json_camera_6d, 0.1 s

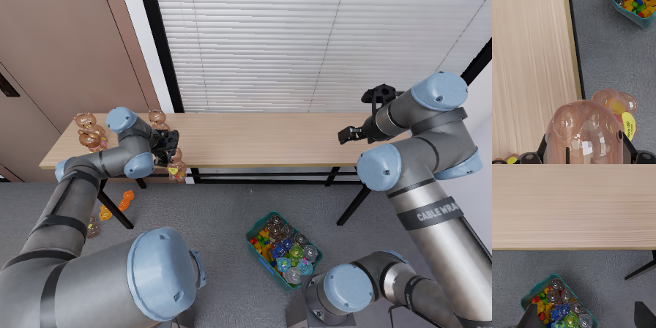R 348 -73 703, -3 20 98, 100 -2 4, 88. L -302 -38 896, 13 27 95, -11 96 -26, 64. Camera 1559, 2 -64 -77
{"right": {"position": [0.348, -0.073, 0.703], "rotation": [-0.023, -0.980, 0.198, 0.999, -0.015, 0.038], "gripper": 0.088}, "left": {"position": [-0.302, -0.038, 0.896], "rotation": [0.985, 0.070, -0.158, -0.110, 0.959, -0.261], "gripper": 0.064}}

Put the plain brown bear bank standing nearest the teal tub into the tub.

{"right": {"position": [0.348, -0.073, 0.703], "rotation": [-0.023, -0.980, 0.197, 0.999, -0.015, 0.038], "gripper": 0.088}, "left": {"position": [-0.212, 0.033, 0.921], "rotation": [0.998, -0.010, -0.061, -0.008, 0.957, -0.290], "gripper": 0.023}}
